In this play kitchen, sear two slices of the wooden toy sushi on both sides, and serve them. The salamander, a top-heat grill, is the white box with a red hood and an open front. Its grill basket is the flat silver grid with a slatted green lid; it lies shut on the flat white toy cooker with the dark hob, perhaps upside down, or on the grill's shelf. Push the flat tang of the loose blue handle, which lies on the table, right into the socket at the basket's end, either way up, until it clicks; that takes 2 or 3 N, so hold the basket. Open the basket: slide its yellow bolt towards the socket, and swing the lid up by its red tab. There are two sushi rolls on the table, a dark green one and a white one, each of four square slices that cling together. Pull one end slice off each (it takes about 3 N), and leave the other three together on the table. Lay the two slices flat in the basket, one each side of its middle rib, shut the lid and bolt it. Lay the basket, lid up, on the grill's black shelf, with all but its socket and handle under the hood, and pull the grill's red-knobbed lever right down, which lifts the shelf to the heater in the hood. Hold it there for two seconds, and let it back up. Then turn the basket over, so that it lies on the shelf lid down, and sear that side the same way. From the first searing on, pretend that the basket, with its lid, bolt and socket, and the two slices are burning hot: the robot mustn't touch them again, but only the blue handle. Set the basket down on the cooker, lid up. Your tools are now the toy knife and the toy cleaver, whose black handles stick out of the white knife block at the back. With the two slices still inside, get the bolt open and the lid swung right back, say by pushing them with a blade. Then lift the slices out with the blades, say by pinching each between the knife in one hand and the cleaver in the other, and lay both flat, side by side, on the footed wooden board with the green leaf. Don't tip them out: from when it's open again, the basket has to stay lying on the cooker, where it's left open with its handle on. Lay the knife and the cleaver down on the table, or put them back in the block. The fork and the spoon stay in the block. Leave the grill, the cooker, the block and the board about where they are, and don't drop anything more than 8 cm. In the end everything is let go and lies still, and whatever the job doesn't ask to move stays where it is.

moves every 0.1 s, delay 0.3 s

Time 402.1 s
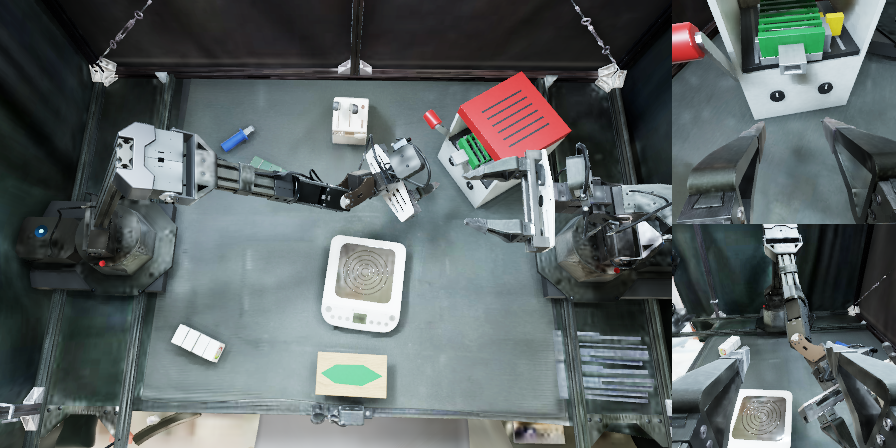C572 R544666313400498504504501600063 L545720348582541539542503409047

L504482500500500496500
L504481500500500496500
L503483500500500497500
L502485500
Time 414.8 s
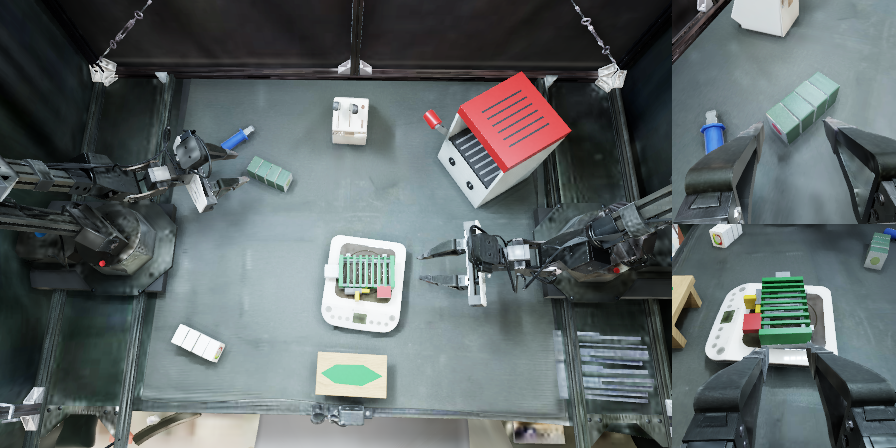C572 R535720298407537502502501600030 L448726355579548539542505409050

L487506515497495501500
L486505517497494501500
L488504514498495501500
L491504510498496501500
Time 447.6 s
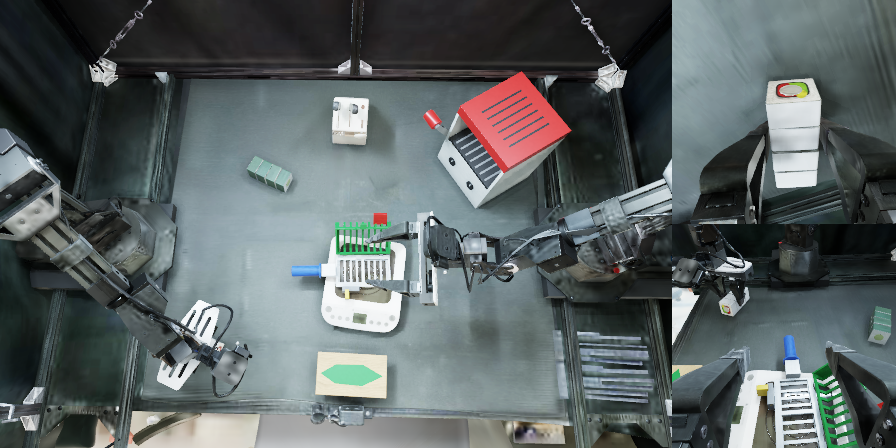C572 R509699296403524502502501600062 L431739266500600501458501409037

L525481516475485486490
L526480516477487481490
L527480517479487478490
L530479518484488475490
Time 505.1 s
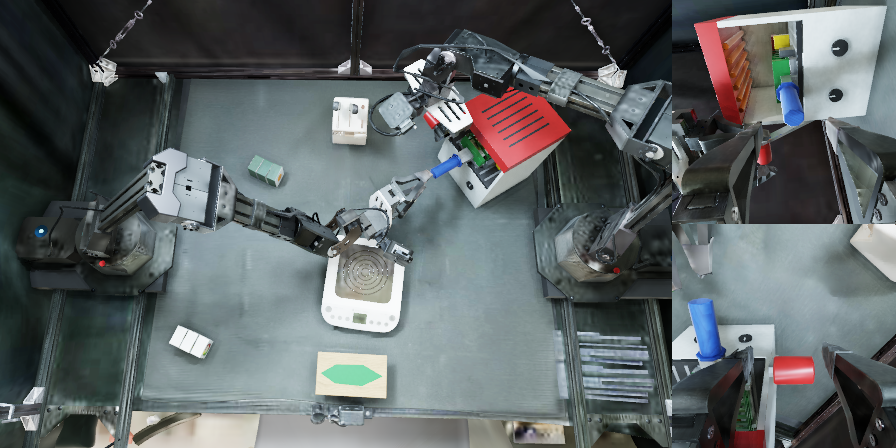C572 R542708365496600496448502585056 L542714341586502551497600501052

R501481502501500499500
R503465502
R504454502
R505451503501501499500
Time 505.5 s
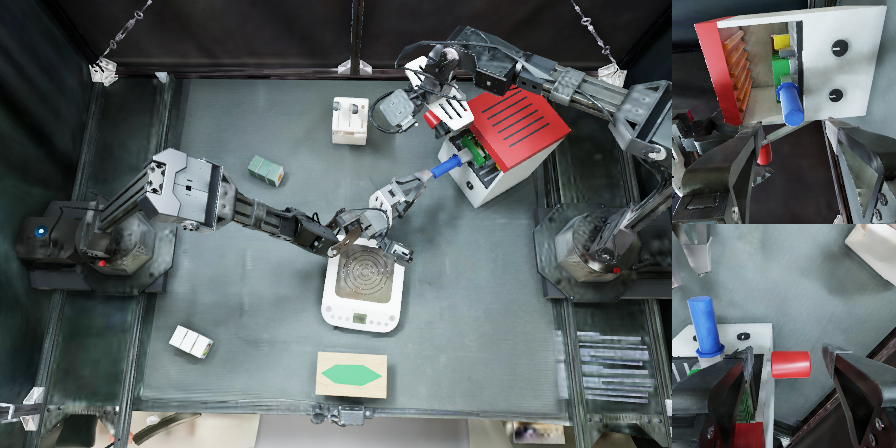C572 R542706366495600497448500585056 L542714341586502551497600501052

R504469502
R502486501
hold
hold
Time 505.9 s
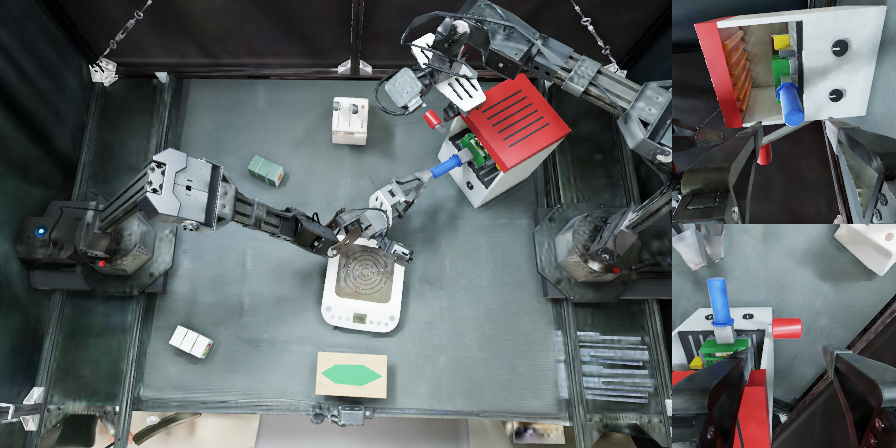C572 R543691367497600498447500585056 L542714341586502551497600501052

hold
hold
L508500506
L517500513
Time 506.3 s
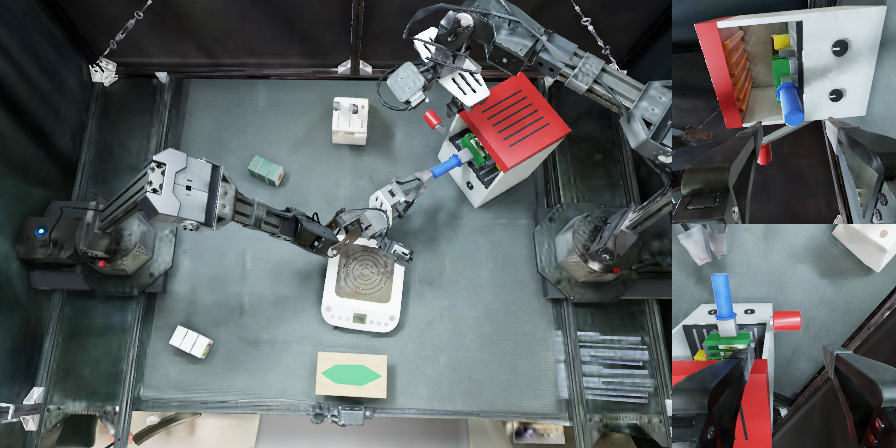C572 R544689367497600498447500585056 L542714341586502551497600501052

L523502517
L523506522
L523507522
L524506520
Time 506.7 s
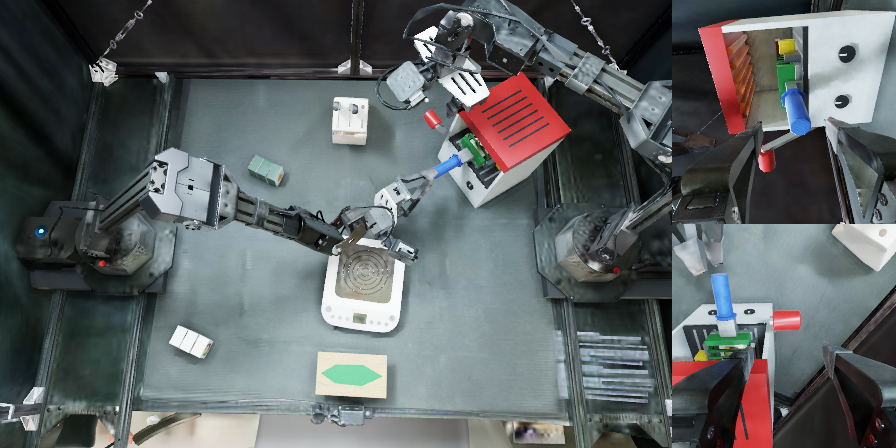C572 R544689367497600498448500585056 L546713342587501550498600501052

L516505513501500500460
L508505508501500500460
L503503503501500500461
L502504502500500501480
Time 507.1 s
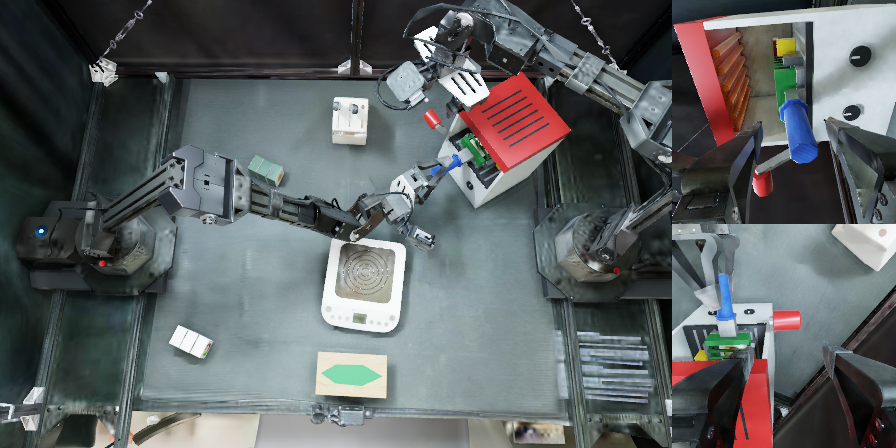C572 R543689367497600498448500585056 L553713349586502551498600501046

L502503502500500501481
L501504502500500501481
L500504503500499500481
L497497501
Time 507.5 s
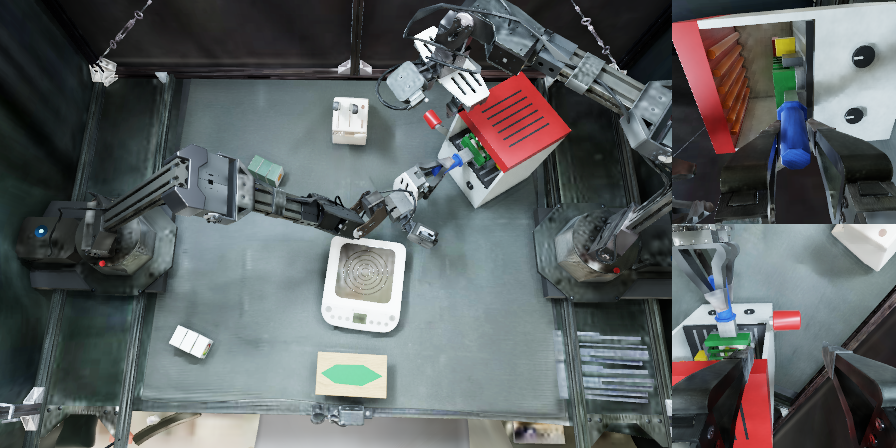C572 R543689367497600498448500585056 L555714350586501550498600501020

L494489498
L480488489
L468489481
L460490472
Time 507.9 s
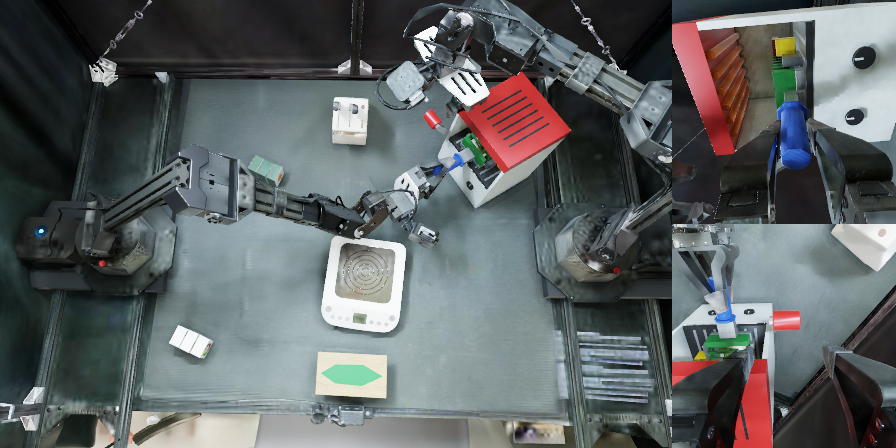C572 R543689367497600498448500586056 L555714350586501551498600501020

L457489466
L455489466
L454490466
L453491468
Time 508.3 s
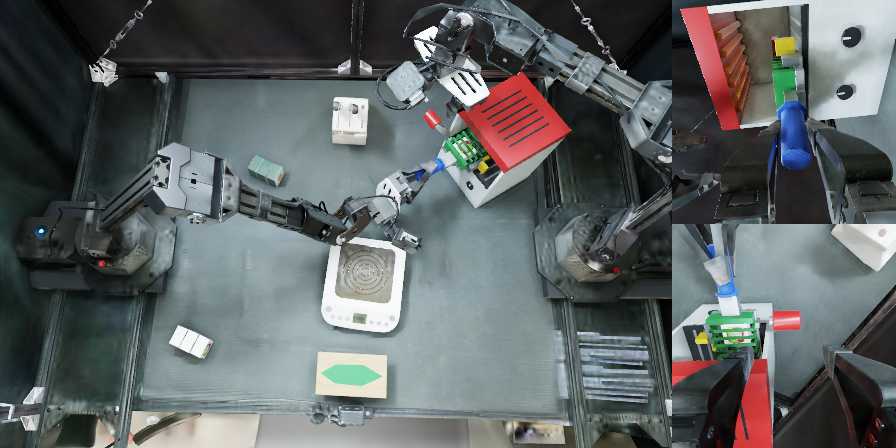C572 R543689367497600498448500586056 L544713346585503552496600501020

L453491469
L468493479
L484493489
L494492496484501489490
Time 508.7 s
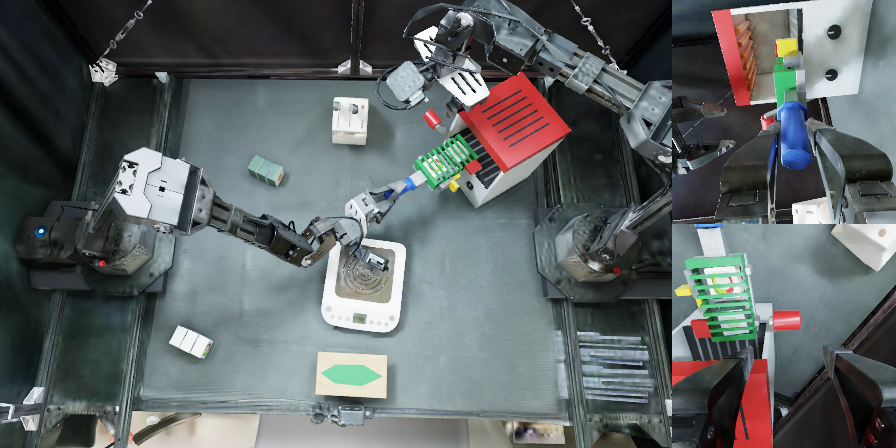C572 R543689367497600498448500586056 L528712335586503552496600501020

L496492499469500480490
L497492498461500475490
L497493499459500475490
L497494499459500475490
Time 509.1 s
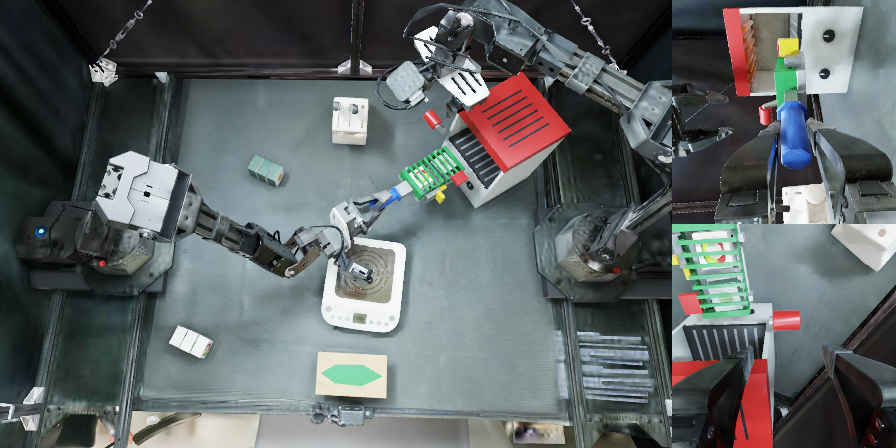C572 R543689367497600498448500586056 L523712331586503551504599489020

L497494499459500475490
L497494499460500475490
L497494500460500475490
L497494501460500474490
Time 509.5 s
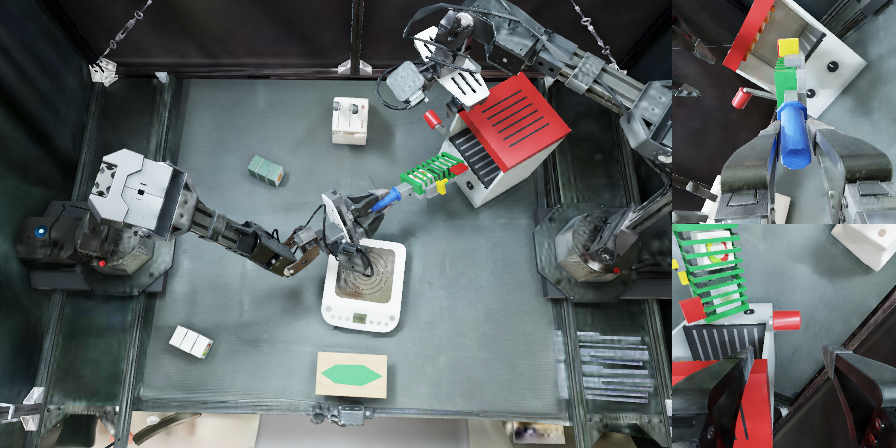C572 R543689367497600498448500586056 L523711331586503551532574441020

L498493501460500475490
L498493501460500475490
L497493501460500475490
L497495500461500475490
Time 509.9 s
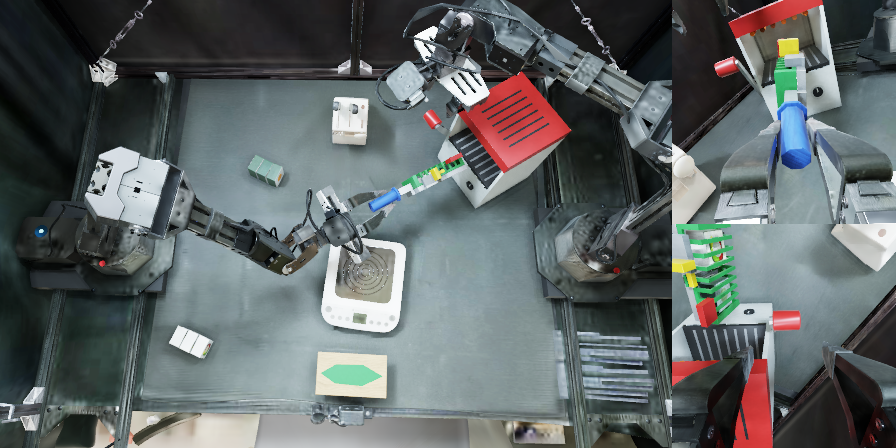C572 R543689367497600498448500586056 L523712331586503550549520415020

L497495500461500475490
L497494501461500475490
L497495501461500476490
L497494500461500476490
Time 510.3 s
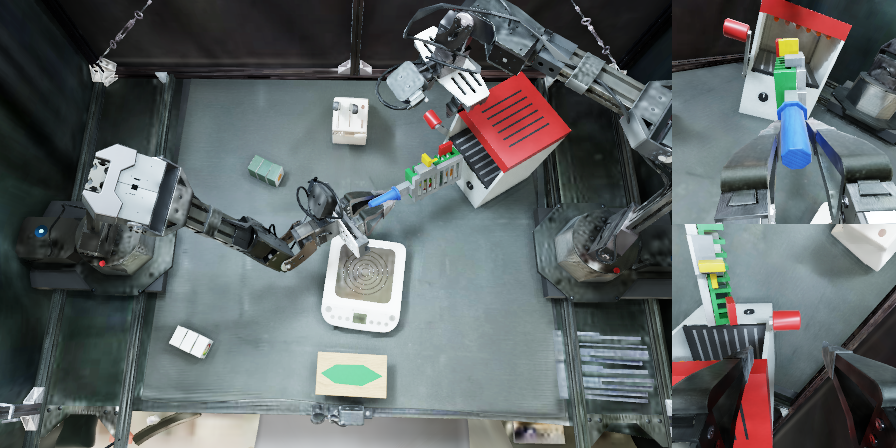C572 R543689367497600498448500586056 L523711331586503550547457422020

L497494501461500475490
L496495500461500475490
L497495500462500476490
L497497500478500485490
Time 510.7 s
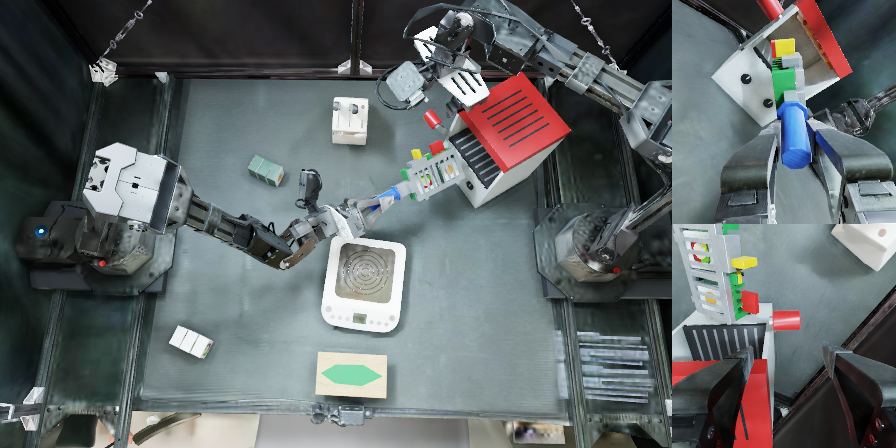C572 R543689367497600498448500586056 L523711331586503550526412460020

L496499500493500495490
L497499500
L497500500
L497500501
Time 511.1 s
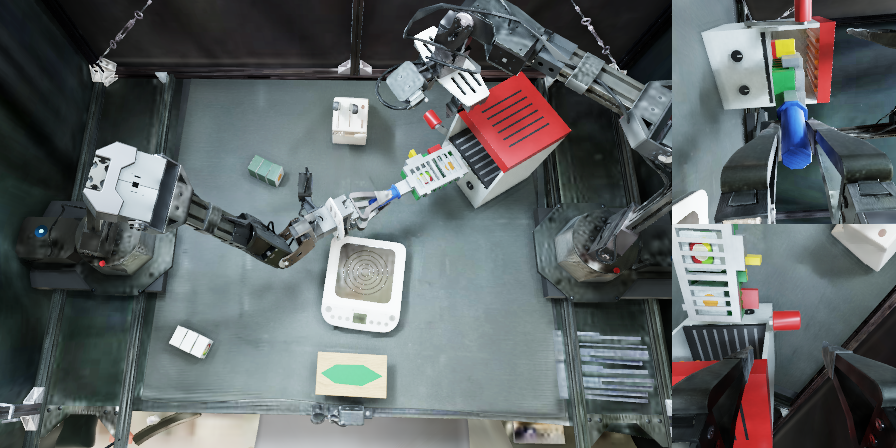C572 R543689367497600498448500586056 L523710331586502550502400500020

L497501501
L498500500
L499498500
L499499500
hold
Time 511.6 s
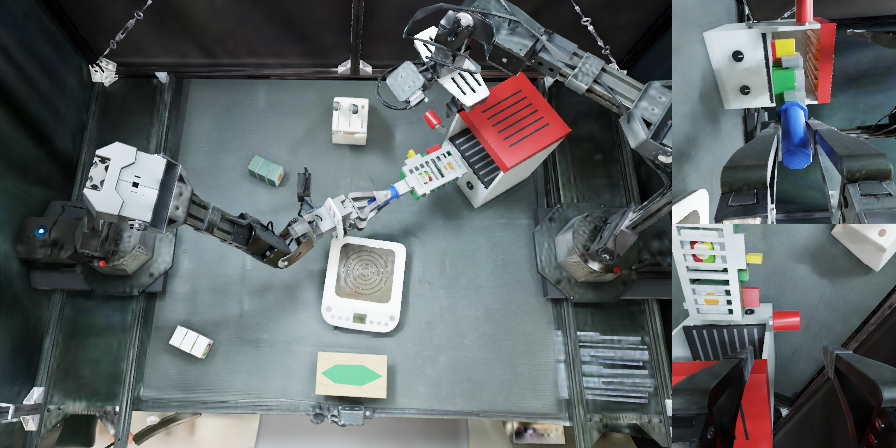C572 R543689367497600498448500586056 L523711331586502550502400500020

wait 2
L512499496501498499490
L524499491502496499490
L534499495502496499490
L537502497501498499490
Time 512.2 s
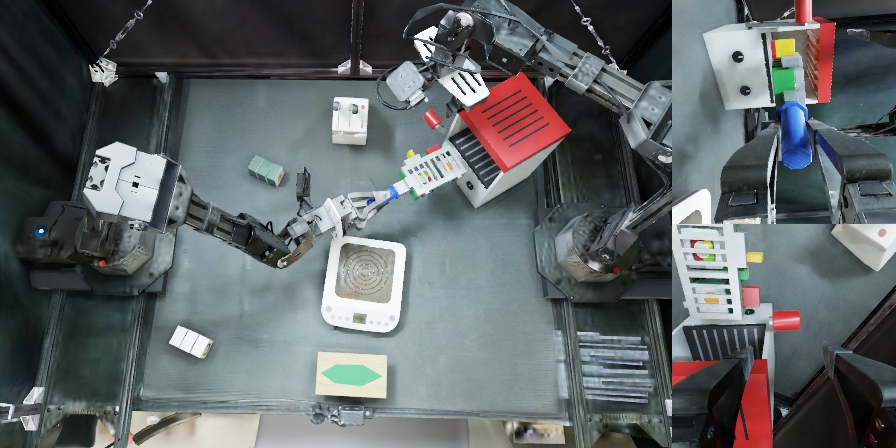C572 R543689367497600498448500586056 L523710332586501551502400499020

L539503507
L539504514
L539502522
L539501524
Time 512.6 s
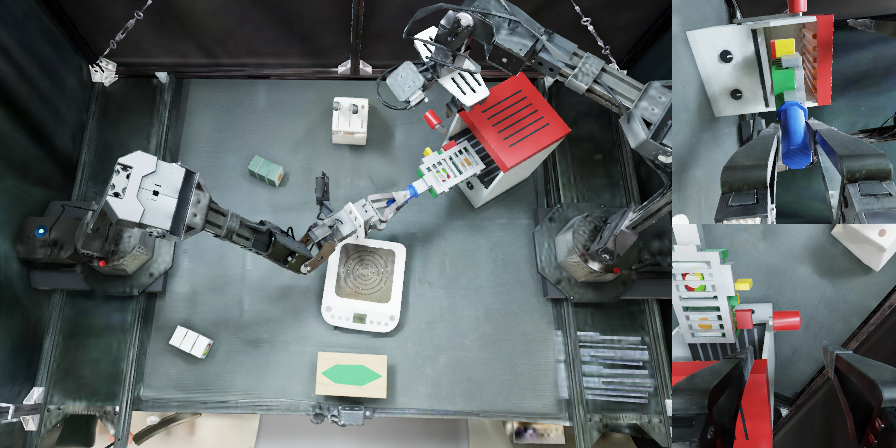C572 R543689367497600498448500586056 L533710331584499554501400495020

L539500522
L539501520
L536501516
L532501514
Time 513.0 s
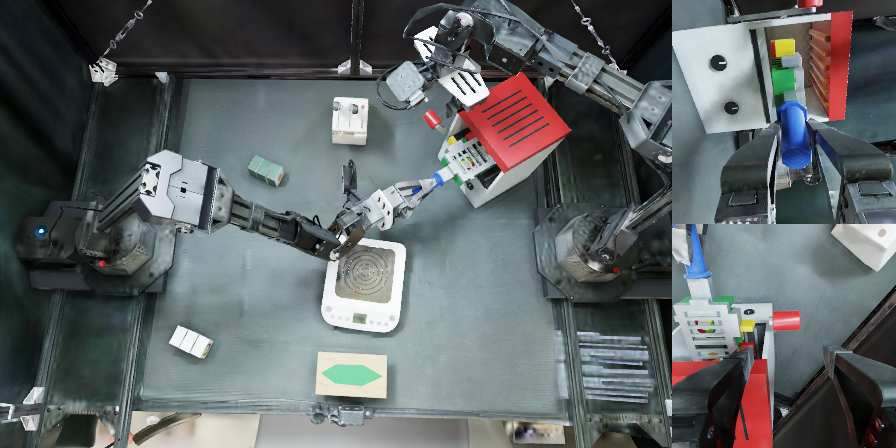C572 R543689367497600498448500586056 L545711339583499555502400496020

L522504508
L513509503
L507506500
L505501497
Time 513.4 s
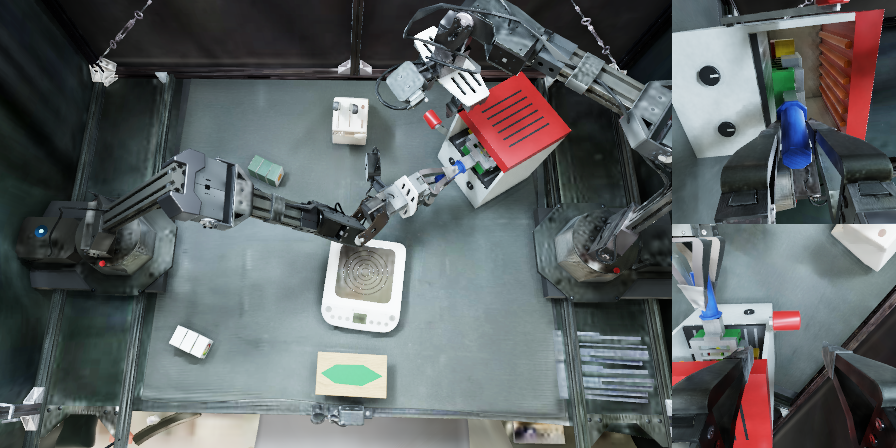C572 R543689367497600498448500586056 L556713345583499555502400496020

L504499499499500499534
L504500498499500499534
L503500499499500499527
L503502499499501500508
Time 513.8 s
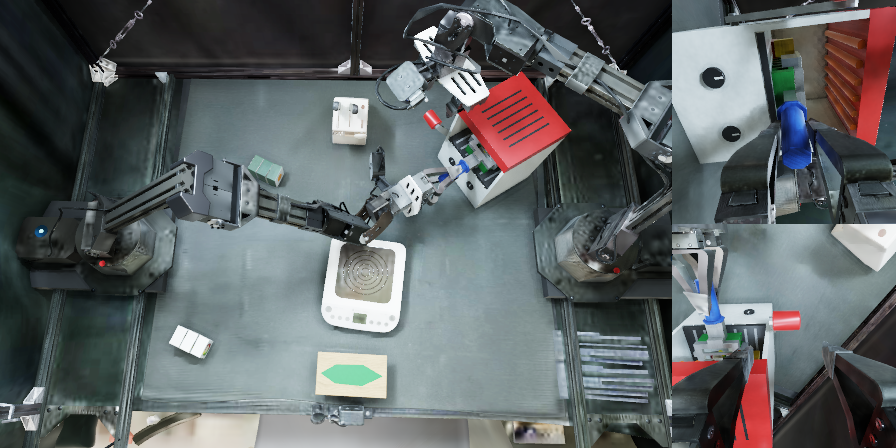C572 R543689367497600498448500586056 L558714346583499555502400495023

L502500498
L502501499
hold
hold
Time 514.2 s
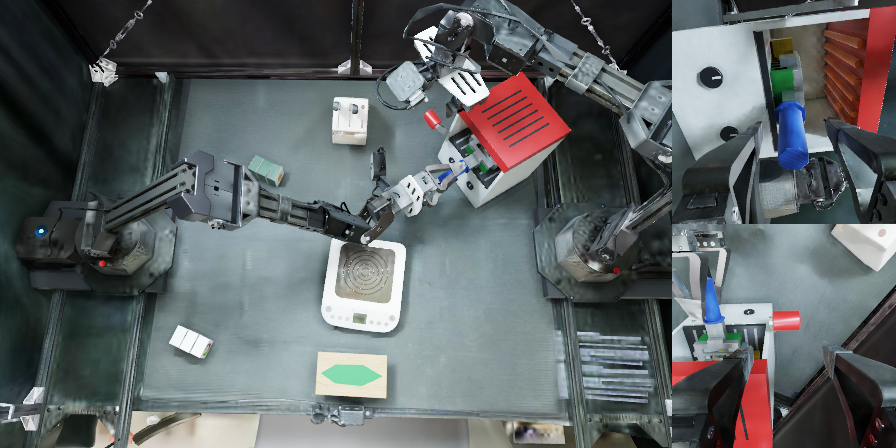C572 R543689367497600498448500586056 L558714346583499555501400495052

hold
hold
hold
L490498493
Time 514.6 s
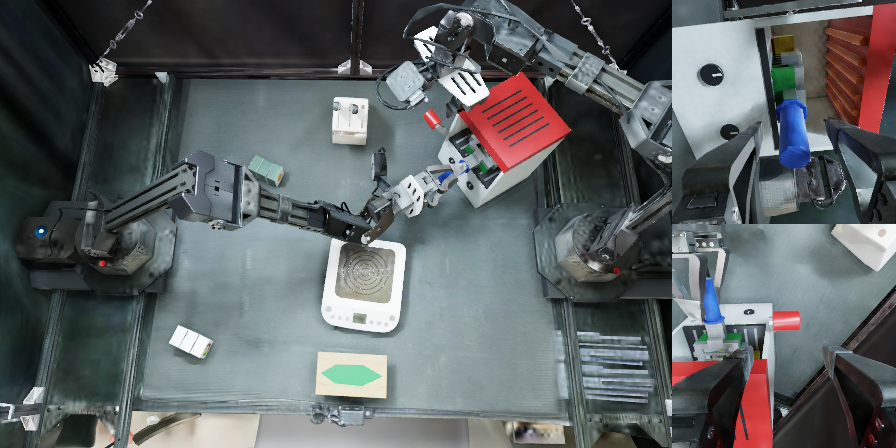C572 R543689367497600498448500586056 L559714345584499554501400496052

L481500488499501500500
L477497486499502500500
L485490486
L487492487
L487493489499501500500
L487493490
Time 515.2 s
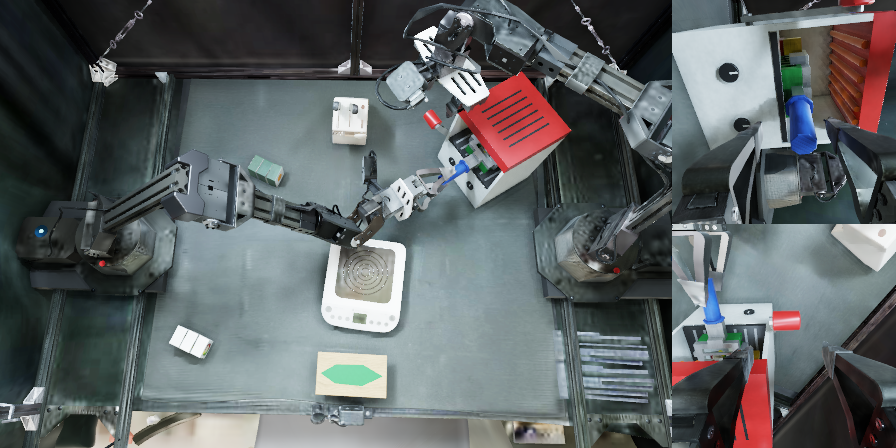C572 R543689367497600498448500586056 L553716344584500554502400497052

L489492490
L490493491
L490493492499501499500
L490493491
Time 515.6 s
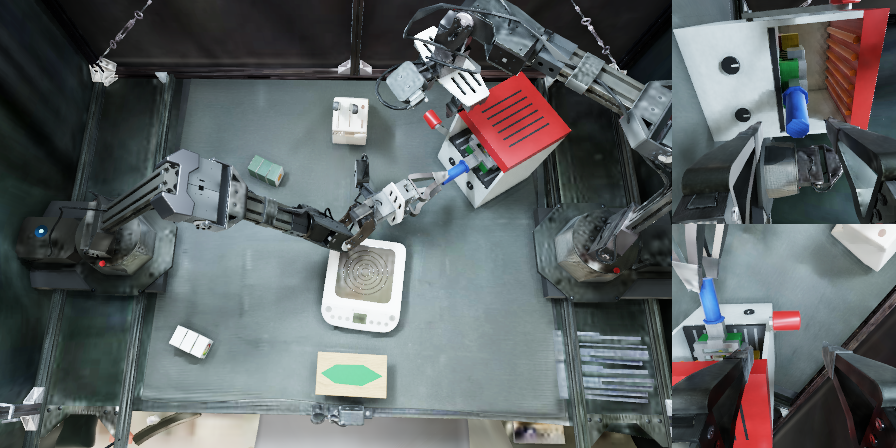C572 R543689367497600498448500586056 L550716341585501553503400498052

L490493492
L493494493
L495494494516501509500
L497494496531501518500
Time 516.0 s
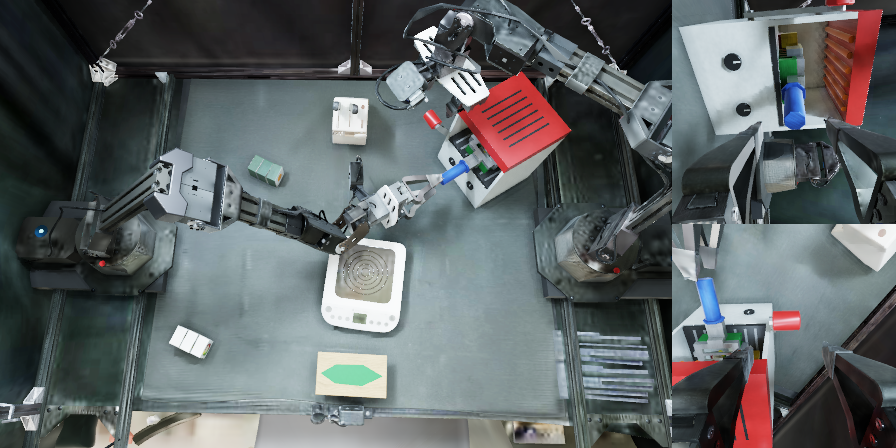C572 R543689367497600498448500586056 L547715340585502553502400499052

L497494496539501523500
L498495495540501524500
L498495496541501525500
L498494496541501525500
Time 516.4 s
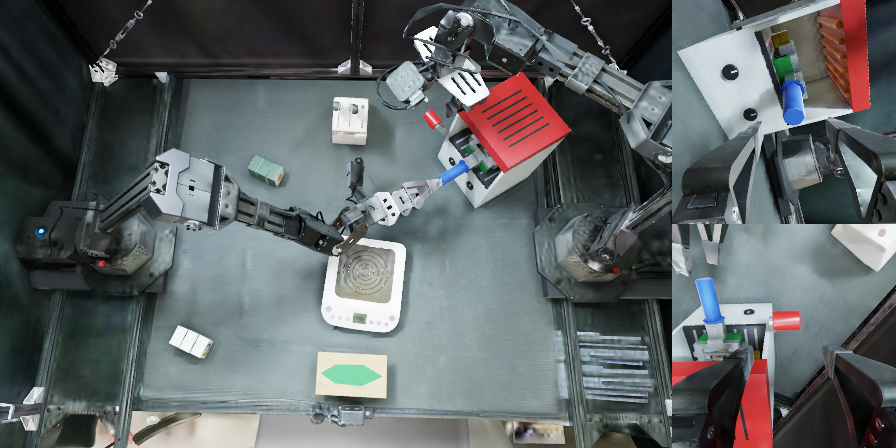C572 R543689367497600498448500586056 L546715339585501552517405475052

L498494495541501524500
L498494495540500524500
L499494495540500523500
L500493496540501523500
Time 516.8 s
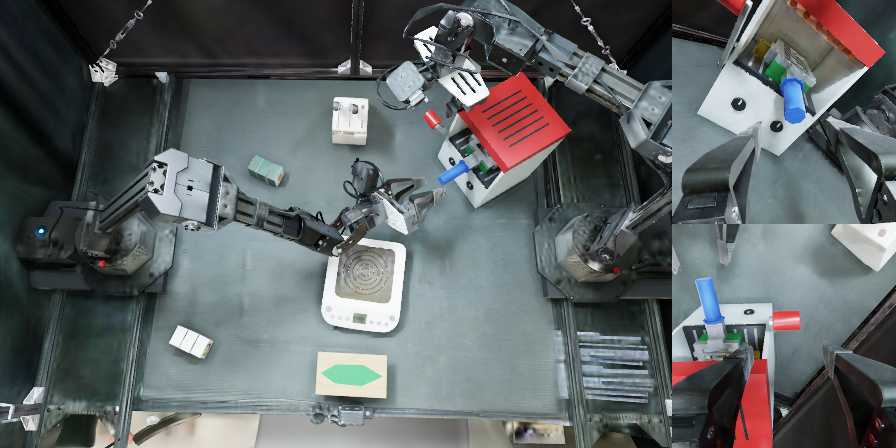C572 R543689367497600498448500586056 L546715339586502552543442431052

L500493497540501523500
L500493497541500524500
L500494496540500523500
L500496495540500524500
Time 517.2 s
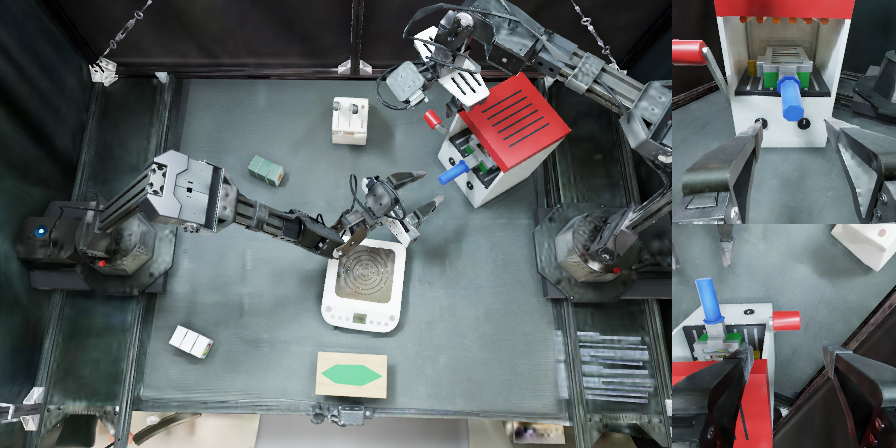C572 R543689367497600498448500586056 L545715339586502551551500414052

L500498495540500524500
L500501496539500524500
L500501497539500524500
L500501497540500524500
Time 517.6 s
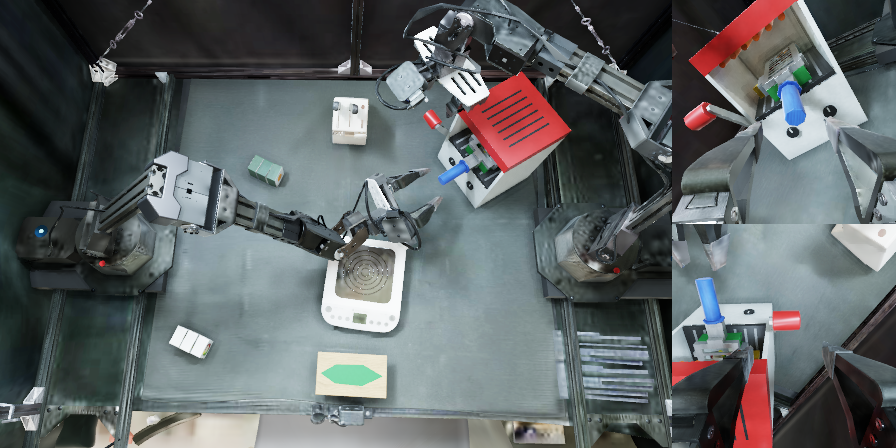C572 R543689367497600498448500586056 L545713339586501551541560431052

L500501497540500524500
L500501496539500524500
L500501496524500515500
L500501496509500505500
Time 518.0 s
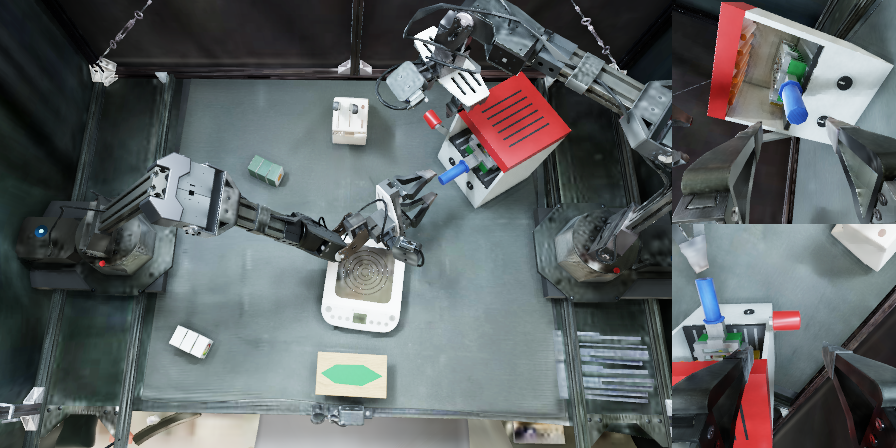C572 R543689367497600498448500586056 L546713339586501551514596474052

L500500496
L499501496
L500500496
L499501496
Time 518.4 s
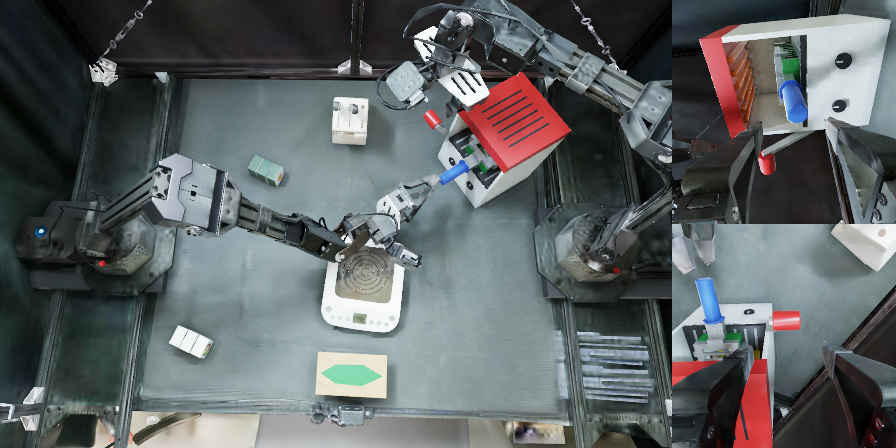C572 R543689367497600498448500586056 L546713339586502552497600502052

L500502497
L500502498
hold
hold
